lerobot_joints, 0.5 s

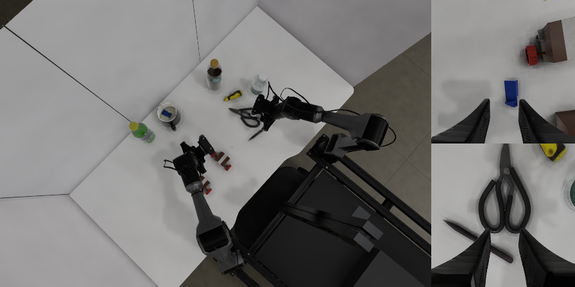R joints 19 83 -52 1 44 -6, 300 -203 86, 30 13 -95, 38 -92 0, 29. L joints -26 113 -92 -10 65 81, 380 101 73, 5 -22 -97, -98 17 -9, 31. Camera 245 132 1233, 10 -10 -99, -73 -69 0
{"right_j1.pos": 19.5, "right_j2.pos": 82.8, "right_j3.pos": -52.3, "right_j4.pos": 1.4, "right_j5.pos": 43.8, "right_j6.pos": -5.6, "right_grip.pos": 29, "left_j1.pos": -26.5, "left_j2.pos": 112.5, "left_j3.pos": -92.2, "left_j4.pos": -9.9, "left_j5.pos": 64.7, "left_j6.pos": 80.6, "left_grip.pos": 31}

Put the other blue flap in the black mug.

{"right_j1.pos": 19.5, "right_j2.pos": 82.8, "right_j3.pos": -52.3, "right_j4.pos": 1.4, "right_j5.pos": 43.8, "right_j6.pos": -5.6, "right_grip.pos": 28, "left_j1.pos": -26.8, "left_j2.pos": 112.7, "left_j3.pos": -91.7, "left_j4.pos": -9.6, "left_j5.pos": 65.0, "left_j6.pos": 80.6, "left_grip.pos": 30}
